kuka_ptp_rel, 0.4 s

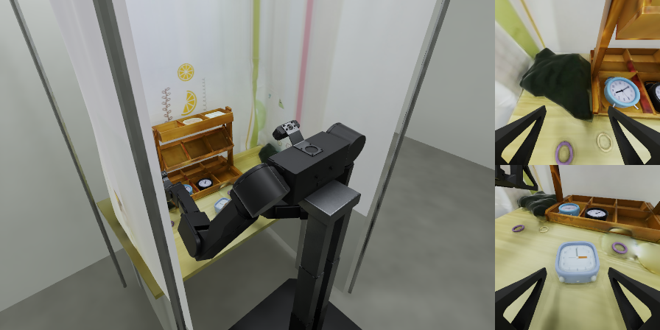R joints -6 9 49 -89 -14 -34 20, 528 -8 62, 88 23 -42, 25 -97 -1, 97. L joints 30 -14 -19 67 19 9 -40, 738 229 122, 80 -1 -59, -4 -100 -3, 97. Torso joints 40. Base. Camera -352 649 1045, 63 -54 -56, -65 -76 0

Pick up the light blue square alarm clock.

R: GRIP(98.3)
L: PTP_REL {A1 -1.29, A2 4.81, A3 8.12, A4 0.00, A5 -6.40, A6 -4.84, A7 -1.51}
L: GRIP(97.6)
